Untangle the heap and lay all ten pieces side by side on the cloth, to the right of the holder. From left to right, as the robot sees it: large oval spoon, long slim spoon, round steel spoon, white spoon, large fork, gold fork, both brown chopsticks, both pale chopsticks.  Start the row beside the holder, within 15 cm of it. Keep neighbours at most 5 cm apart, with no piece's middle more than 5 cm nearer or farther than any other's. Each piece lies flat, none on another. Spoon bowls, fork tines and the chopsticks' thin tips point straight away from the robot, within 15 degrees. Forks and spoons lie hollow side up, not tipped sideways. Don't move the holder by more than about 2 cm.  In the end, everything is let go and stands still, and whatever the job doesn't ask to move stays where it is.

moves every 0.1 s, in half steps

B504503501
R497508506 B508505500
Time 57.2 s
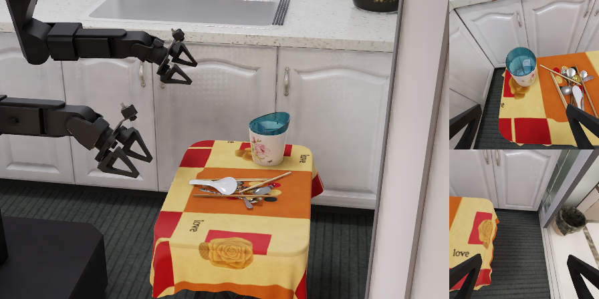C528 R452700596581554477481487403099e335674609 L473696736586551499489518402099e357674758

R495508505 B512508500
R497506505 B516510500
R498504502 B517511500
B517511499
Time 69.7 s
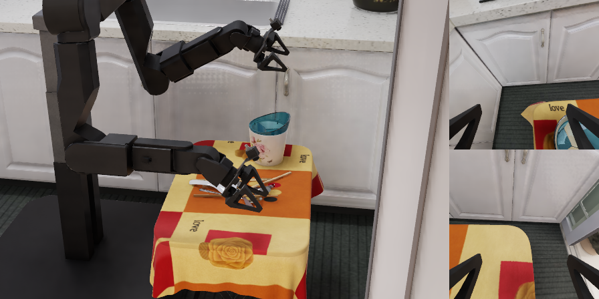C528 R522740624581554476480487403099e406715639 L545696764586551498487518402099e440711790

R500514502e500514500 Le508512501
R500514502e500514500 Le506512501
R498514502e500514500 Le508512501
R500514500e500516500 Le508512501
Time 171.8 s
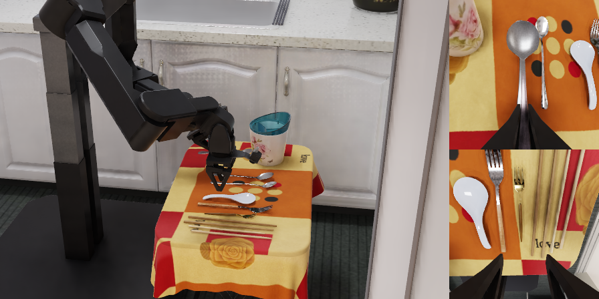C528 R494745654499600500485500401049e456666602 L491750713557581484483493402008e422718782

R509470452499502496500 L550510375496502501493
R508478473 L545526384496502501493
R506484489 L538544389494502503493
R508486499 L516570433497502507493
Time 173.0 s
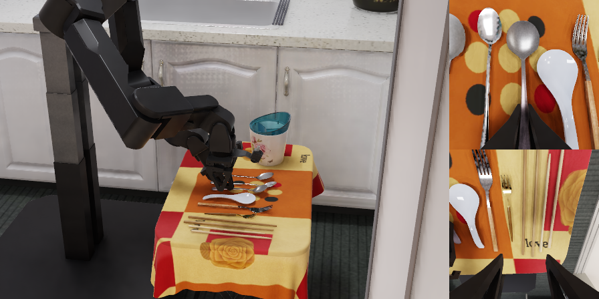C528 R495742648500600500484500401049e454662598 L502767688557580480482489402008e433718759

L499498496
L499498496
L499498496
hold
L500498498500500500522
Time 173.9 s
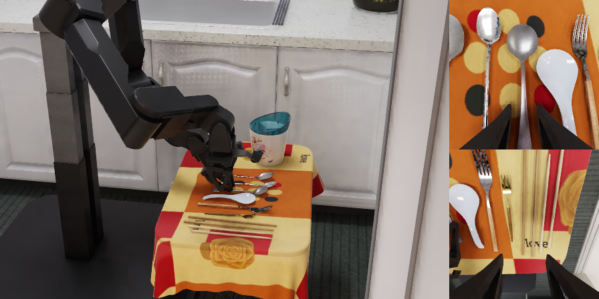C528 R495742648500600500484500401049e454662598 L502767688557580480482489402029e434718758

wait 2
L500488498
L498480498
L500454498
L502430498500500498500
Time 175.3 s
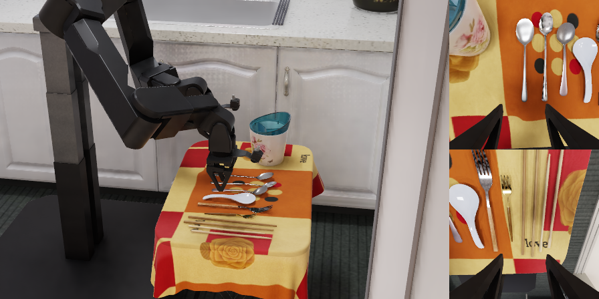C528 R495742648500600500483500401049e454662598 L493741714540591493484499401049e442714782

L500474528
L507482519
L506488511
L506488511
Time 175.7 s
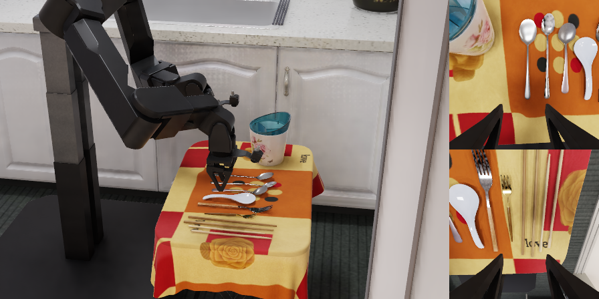C528 R495742648500600500483500401049e454662598 L493739716541591492484499401049e443713784

L503492510
L503496506
L502498502
hold
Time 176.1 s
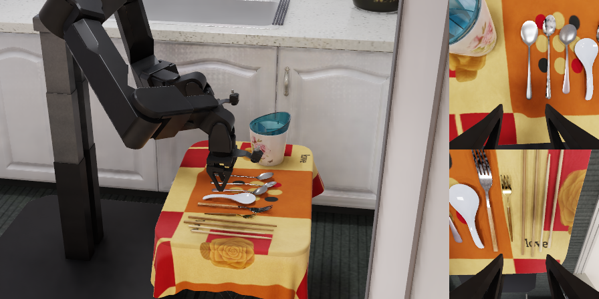C528 R495742648500600500483500401049e454662598 L493739717541591493484499401049e443713784

hold
hold
hold
hold
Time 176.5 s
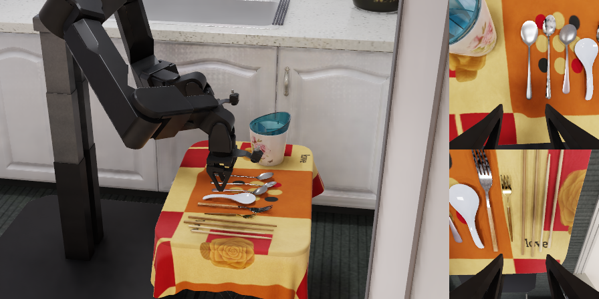C528 R495742648500600500483500401049e454662598 L493739717541591493484499401049e443713784

hold
hold
hold
hold
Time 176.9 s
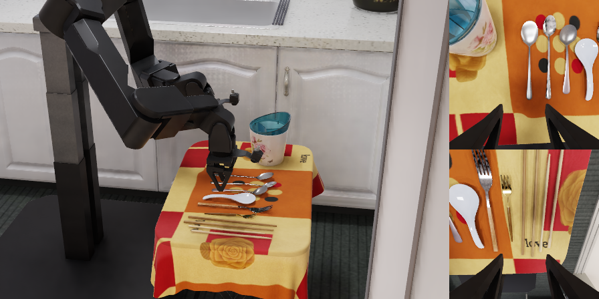C528 R495742648500600500483500401049e454662598 L493739717541591493484499401049e443713784

hold
hold
hold
hold
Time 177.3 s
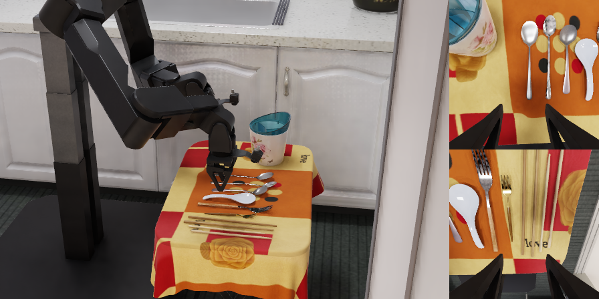C528 R495742648500600500483500401049e454662598 L493739717541591493484499401049e443713784

done
